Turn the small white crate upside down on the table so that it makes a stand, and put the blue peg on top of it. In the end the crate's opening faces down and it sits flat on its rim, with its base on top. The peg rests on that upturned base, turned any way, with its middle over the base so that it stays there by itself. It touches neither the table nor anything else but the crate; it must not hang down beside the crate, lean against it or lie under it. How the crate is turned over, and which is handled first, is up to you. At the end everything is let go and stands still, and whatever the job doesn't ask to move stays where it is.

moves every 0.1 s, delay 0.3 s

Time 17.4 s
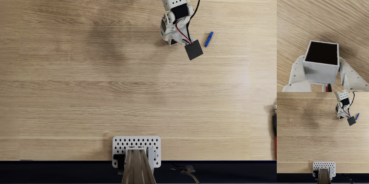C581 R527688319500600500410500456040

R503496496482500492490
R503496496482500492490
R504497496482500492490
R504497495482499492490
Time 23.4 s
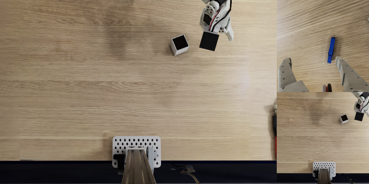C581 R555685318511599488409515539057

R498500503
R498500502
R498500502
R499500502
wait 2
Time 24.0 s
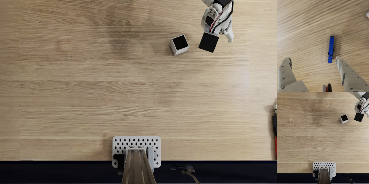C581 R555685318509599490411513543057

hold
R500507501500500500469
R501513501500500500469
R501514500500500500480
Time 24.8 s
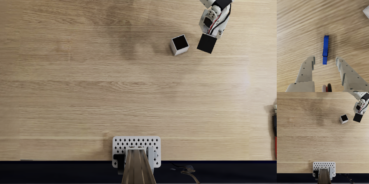C581 R554689320506600494410509543027

R501509499
R501509499500501500500
R501507499
R502503498
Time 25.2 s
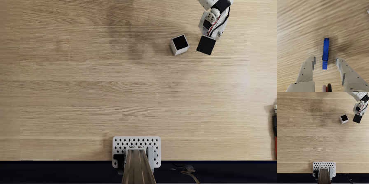C581 R554692320506600494410508543027

R503501497
R503501497
R503501498
R501501499
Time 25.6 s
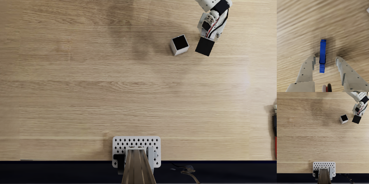C581 R554694321505600496410506544027

hold
hold
hold
R500501500500500500473
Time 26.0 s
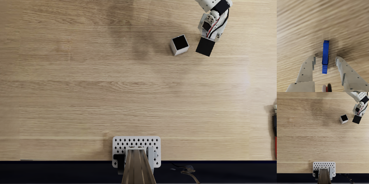C581 R555694320506600494411508544027

R500501500500500500473
R500500500500500500486
R500500500500500500493
R500500500500500500493
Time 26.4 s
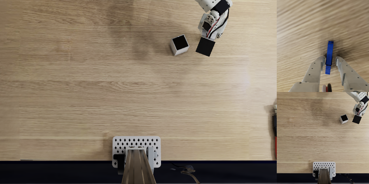C581 R555694320506600494411508544011

R500500500500500500493
R494482498499502499493
R488464496499504499493
R481457493498507499493
R474459491500511500493
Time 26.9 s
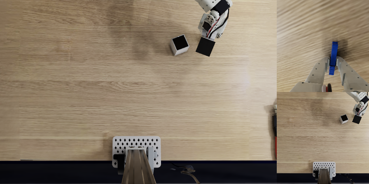C581 R555694320507600494411509544008

R469475487500513500493
R470489485499514500493
R479496492501509501493
R483500495501507500493
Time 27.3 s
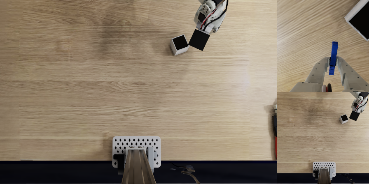C581 R548680317507599492415510552008

R481502494500508500493
R481503494500508500493
R486502495499506499493
R488500495499506499493
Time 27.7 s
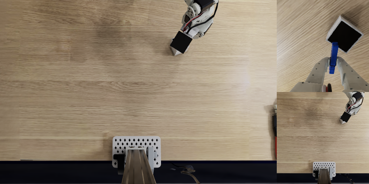C581 R539679314504600493423508563008

R492499497499504500493
R496501498
R498503499
R497504499
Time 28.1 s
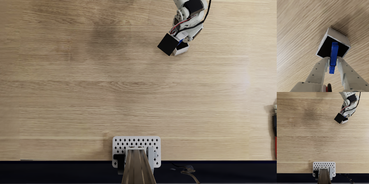C581 R534681313504600493428507569008

R497504499500501500493
R498504499
R498503499
R497501500
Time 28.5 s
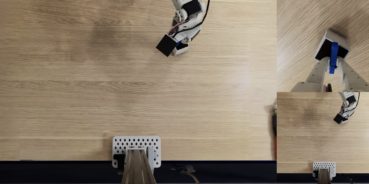C581 R534683313504600493428508569008

R497501500
R497501500
R497501500
R497501500
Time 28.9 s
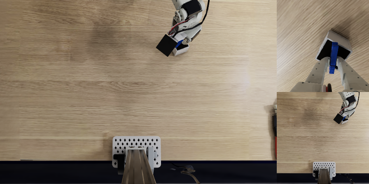C581 R534683312505599491428510569008

R497501500
R498501500
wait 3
R499498500501500500514
R500495500500500500513
R499493502500500500510
R499491503
R498475505495500498500
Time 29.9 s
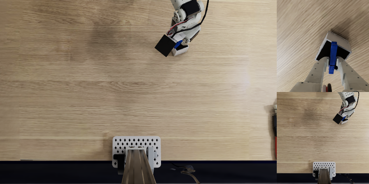C581 R533683312504599491429509570014

R497459508491499496500
R497458511486499494500
R495464515485499493500
R497479509491499496500
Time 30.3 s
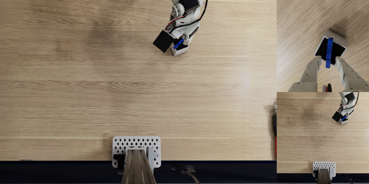C581 R532677313506599487430514570019

R501492501496499498500
R502497500
R502497500
R502496499
